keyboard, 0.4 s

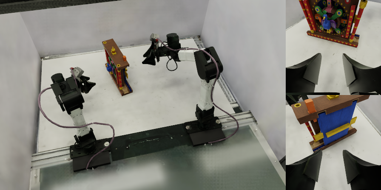R 8 950 1029, -98 19 8, 8 1 100, 49. L -297 1006 903, 70 9 71, 71 2 -70, 50. Camera 1148, 0 78 62, 100 0 0

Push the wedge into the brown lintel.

R> r1
